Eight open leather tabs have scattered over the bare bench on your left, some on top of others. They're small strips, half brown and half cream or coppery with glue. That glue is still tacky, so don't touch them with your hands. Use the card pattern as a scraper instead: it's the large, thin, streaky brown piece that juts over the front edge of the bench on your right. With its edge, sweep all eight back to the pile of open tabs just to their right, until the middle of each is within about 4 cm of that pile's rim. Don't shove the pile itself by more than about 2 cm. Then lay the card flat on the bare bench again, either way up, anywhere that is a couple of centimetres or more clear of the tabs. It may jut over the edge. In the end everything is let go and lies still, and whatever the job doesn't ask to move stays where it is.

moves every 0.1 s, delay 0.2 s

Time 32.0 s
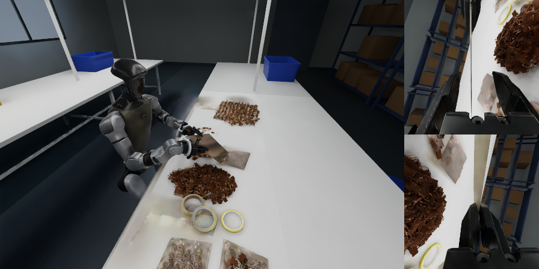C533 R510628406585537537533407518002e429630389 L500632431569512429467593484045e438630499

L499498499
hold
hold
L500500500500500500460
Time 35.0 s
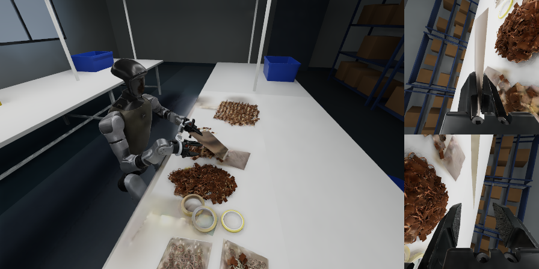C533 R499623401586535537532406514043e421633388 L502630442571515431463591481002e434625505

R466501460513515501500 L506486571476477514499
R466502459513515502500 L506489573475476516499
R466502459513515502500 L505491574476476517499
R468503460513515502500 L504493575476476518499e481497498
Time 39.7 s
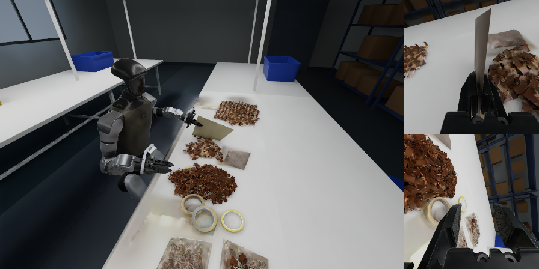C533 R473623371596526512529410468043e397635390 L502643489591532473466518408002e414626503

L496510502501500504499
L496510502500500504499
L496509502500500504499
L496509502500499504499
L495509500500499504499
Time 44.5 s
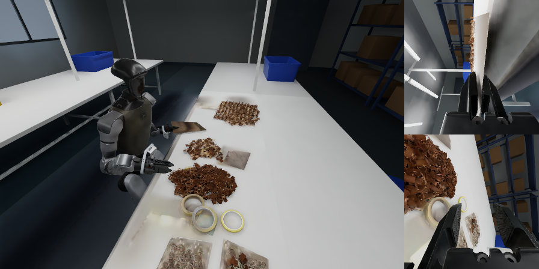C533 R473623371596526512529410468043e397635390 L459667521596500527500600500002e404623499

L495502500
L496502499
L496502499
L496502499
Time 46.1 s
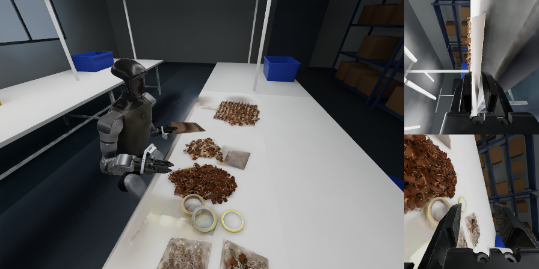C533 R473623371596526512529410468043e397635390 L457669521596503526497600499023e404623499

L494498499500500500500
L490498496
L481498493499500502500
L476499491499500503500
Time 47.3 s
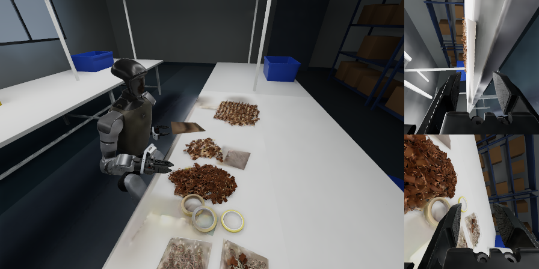C533 R473623371596526512529410468043e397635390 L442669516596510527491599496044e396619495

hold
hold
hold
hold
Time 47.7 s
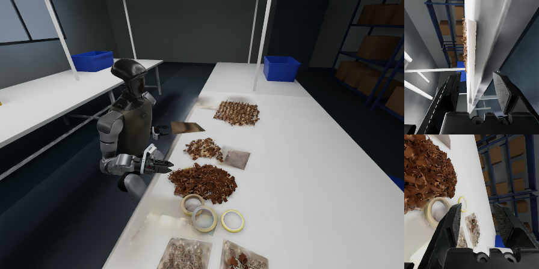C533 R473623371596526512529410468043e397635390 L442669516596510527491600497044e396619495

hold
hold
hold
hold
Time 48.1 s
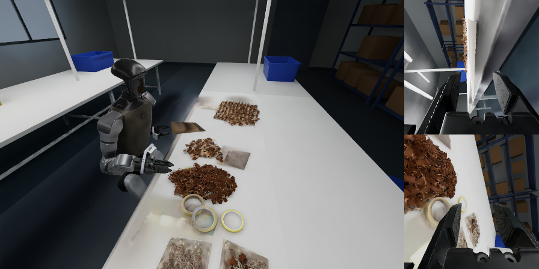C533 R473623371596526512529410468043e397635390 L442669516596510527491600497044e396619495

hold
hold
hold
hold
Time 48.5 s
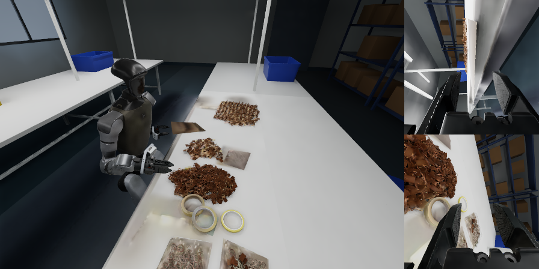C533 R473623371596526512529410468043e397635390 L442669516596510527491600497044e396619495

done
